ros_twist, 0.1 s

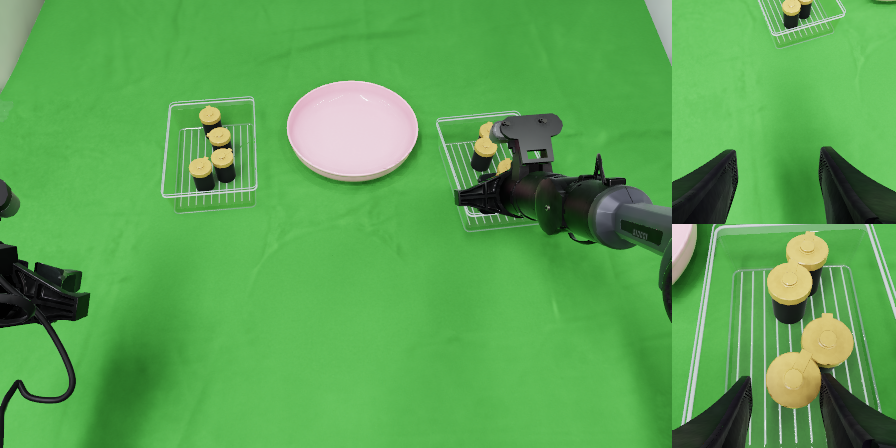R 536 -222 49, 68 13 -72, 17 -98 -1, 40. L 270 270 211, 64 -8 -77, -14 -99 -2, 47. Camera 9 -25 688, 57 4 -82, 6 -100 0

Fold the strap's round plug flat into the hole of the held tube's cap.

right_twist: {linear: {x: -0.029, y: -0.002, z: 0.036}, angular: {x: -0.02, y: -0.01, z: -0.02}}
right_gripper: {position: 0.041}
left_twist: {linear: {x: 0.000, y: 0.000, z: 0.000}, angular: {x: 0.00, y: 0.00, z: 0.00}}
left_gripper: {position: 0.049}
